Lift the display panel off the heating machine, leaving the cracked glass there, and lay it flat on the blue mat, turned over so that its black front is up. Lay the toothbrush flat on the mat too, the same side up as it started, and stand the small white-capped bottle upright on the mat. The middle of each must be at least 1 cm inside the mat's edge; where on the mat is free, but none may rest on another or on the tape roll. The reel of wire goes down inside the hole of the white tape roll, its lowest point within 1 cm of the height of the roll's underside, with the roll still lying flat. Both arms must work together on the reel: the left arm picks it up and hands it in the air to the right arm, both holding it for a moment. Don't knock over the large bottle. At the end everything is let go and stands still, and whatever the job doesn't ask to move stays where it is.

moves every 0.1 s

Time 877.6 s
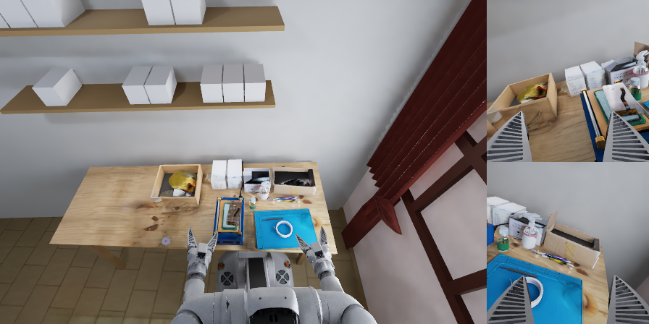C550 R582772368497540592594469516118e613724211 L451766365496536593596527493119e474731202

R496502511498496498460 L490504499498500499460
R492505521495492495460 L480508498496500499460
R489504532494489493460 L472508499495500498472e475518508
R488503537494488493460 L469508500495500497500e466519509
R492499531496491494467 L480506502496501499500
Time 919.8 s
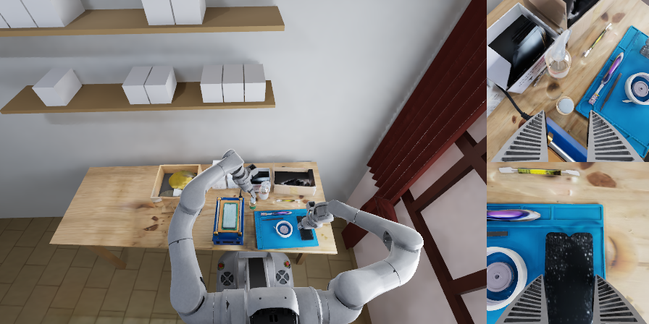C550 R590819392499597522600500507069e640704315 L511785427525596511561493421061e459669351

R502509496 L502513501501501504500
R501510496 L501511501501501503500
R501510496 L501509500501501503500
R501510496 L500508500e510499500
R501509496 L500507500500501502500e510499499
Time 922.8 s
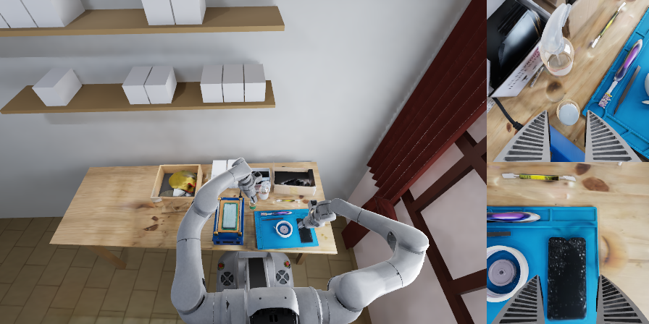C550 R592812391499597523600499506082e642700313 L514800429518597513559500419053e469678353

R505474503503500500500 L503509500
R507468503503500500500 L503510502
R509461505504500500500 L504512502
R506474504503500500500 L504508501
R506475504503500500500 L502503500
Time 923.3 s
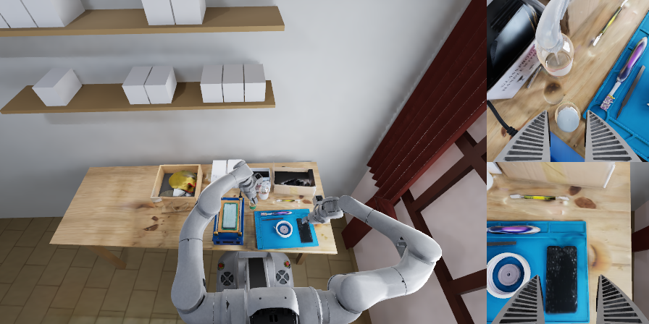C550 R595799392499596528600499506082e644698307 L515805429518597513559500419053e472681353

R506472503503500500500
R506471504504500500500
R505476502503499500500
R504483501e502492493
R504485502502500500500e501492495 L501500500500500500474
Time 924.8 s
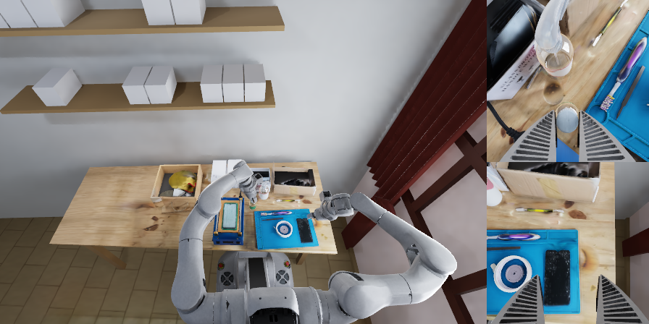C550 R598784392498595532600500506082e646695300 L515805429518597513559500419032e472681353

R501488510503499500500
R501495505
hold
hold
hold
L500486500
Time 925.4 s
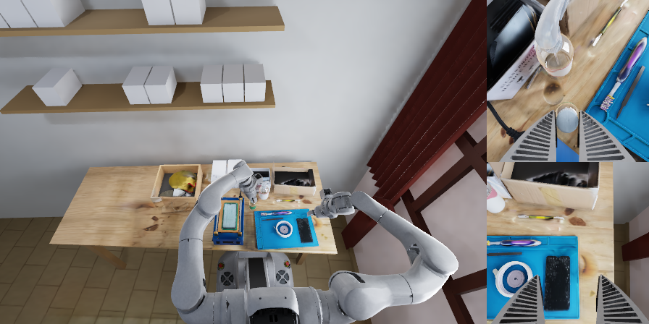C550 R599781394498594534600500506082e646693300 L515805429518597513559500419032e472681353

L501472500
L507468488
L511474476500501500500
L506484479
L506492478500502500500
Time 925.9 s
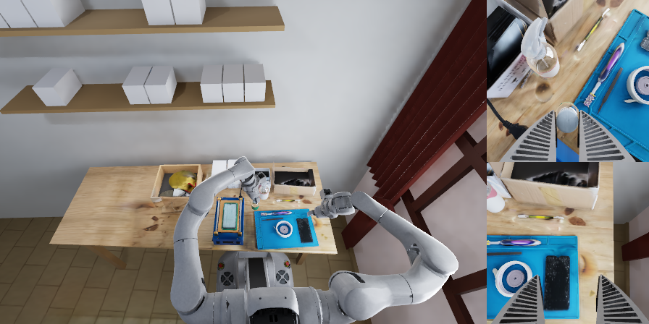C550 R599781394498594534600500506082e646694300 L519794422519597513558500418032e464673352

L512496471
L513498466500502500500
L511500465
L512501464500502501500e492492498
L512500465499503501500e496490497
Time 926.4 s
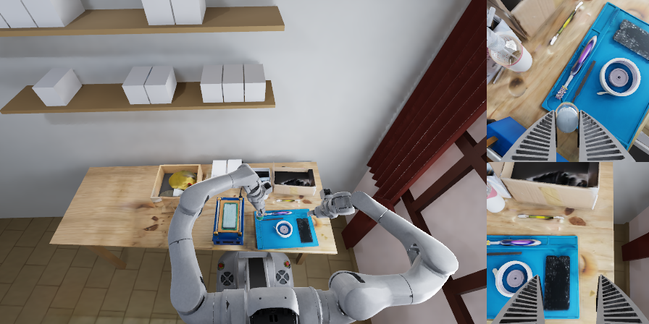C550 R599781394498594534600500506082e646694300 L525794406518598512556499417032e457671352

L515495470
L516496469501502499500
L515497468
L515500468500502500500e500493498
L515503468500503500500e504495499
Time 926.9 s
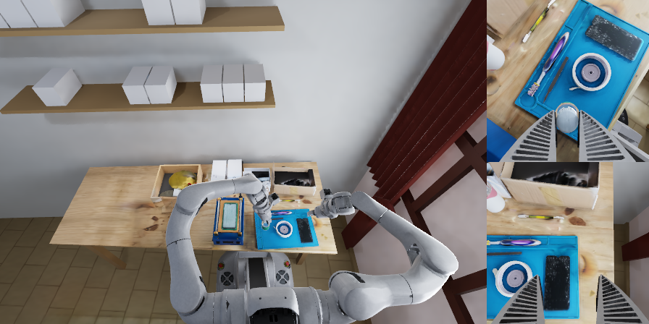C550 R599781394498594534600500506082e646694300 L533794389519598511553499415032e455669351

L512502478
L509509484
L507518486
L506519487
L504516491
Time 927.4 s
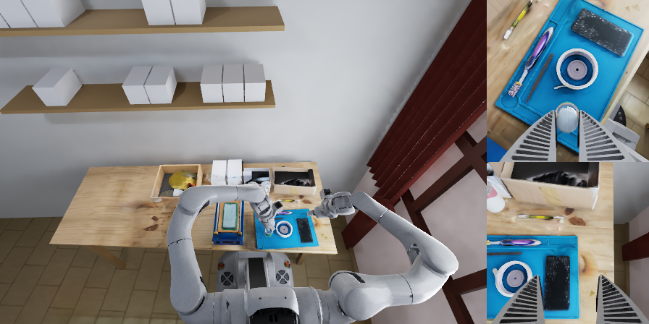C550 R599781394498594534600500506082e646694300 L537800382520597511552499415032e457672352

L502513496
L500512498
L500507499
L501503499
L502500499500500500527
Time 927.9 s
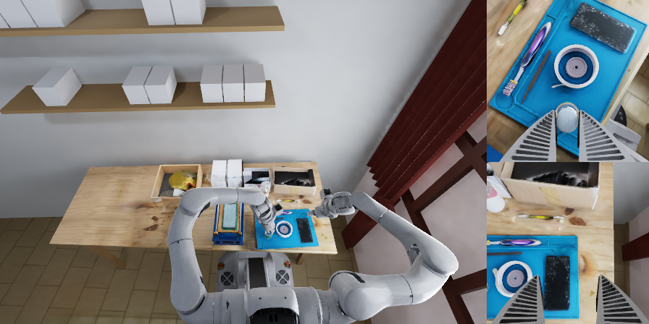C550 R599781394498594534600500506082e646694300 L537804382519597511552500414037e457674352

L501500500500500500527
L500500500500500500516
hold
hold
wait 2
L498489499
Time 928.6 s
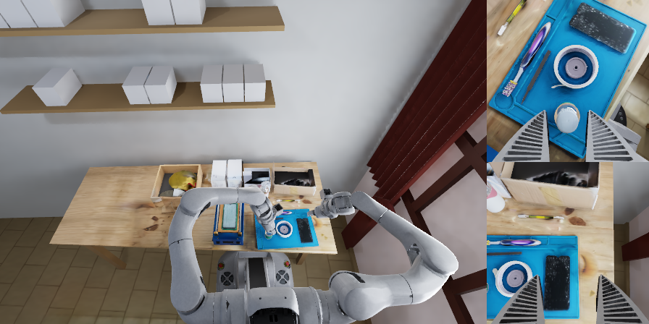C550 R599781394498594534600500506082e646694300 L537803381519597511552499414057e457673352

L496478497
L489469500
L482467503
L476465505e474482491
L474464504e472482489
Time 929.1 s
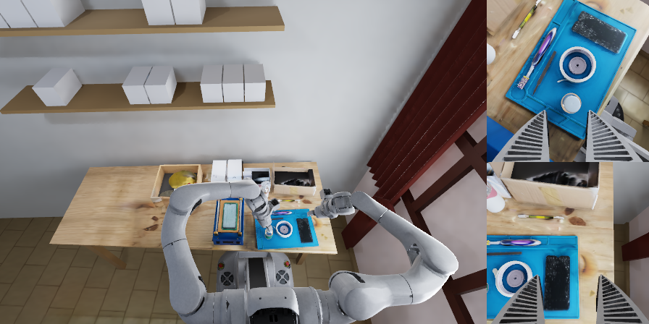C550 R599781394498594534600500506082e646694300 L532790381520597511552499414057e450666349

L476472504
L482477503
L491487501
L497494500
L500498498
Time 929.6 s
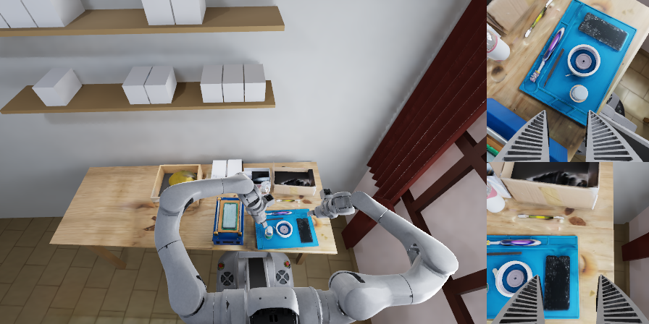C550 R599781394498594534600500506082e646694300 L525782383519597512552500415057e444662346

L500498498
L499498499
L500499499
hold
hold
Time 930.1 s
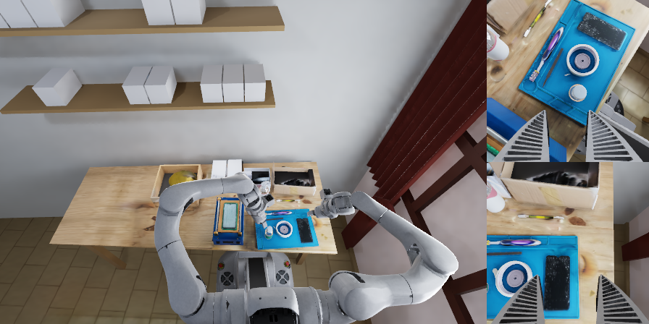C550 R599781394498594534600500506082e646694300 L524782382519597511552499414057e443661346

hold
hold
hold
hold
hold
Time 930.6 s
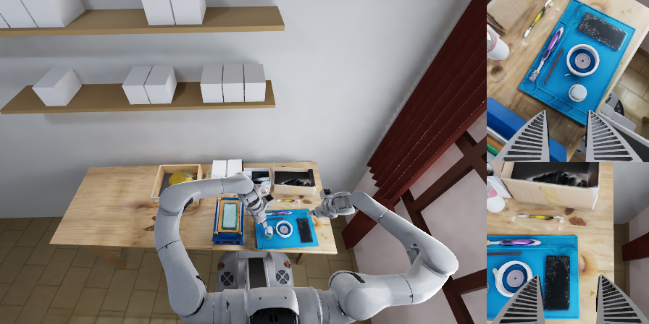C550 R599781394498594534600500506082e646694300 L524782382519597511552499414057e443661346

hold
hold
hold
hold
hold
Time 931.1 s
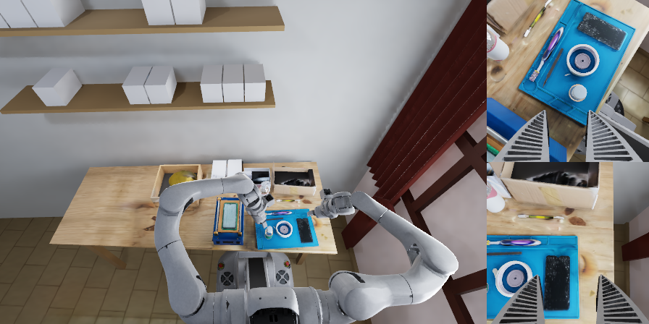C550 R599781394498594534600500506082e646694300 L524782382519597511552500414057e443661346

done
